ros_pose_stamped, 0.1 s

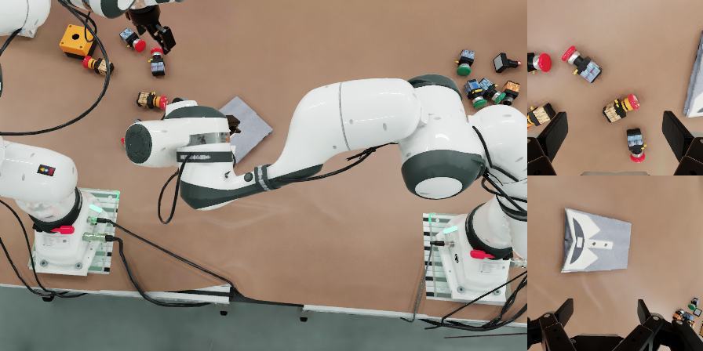R 152 117 193, 40 -34 -85, 67 -53 53, 88. L 428 331 201, 0 0 -100, -62 -79 0, 89. Camera -303 15 1217, 35 1 -94, 6 -100 1
right_pose: {position: {x: 0.1522, y: 0.1174, z: 0.1926}, orientation: {x: 0.867, y: 0.416, z: 0.110, w: 0.251}}
right_gripper: {position: 0.0884}
left_pose: {position: {x: 0.4283, y: 0.3309, z: 0.2009}, orientation: {x: -0.945, y: 0.326, z: 0.000, w: 0.001}}
left_gripper: {position: 0.0890}

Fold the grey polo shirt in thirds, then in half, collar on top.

finished: true
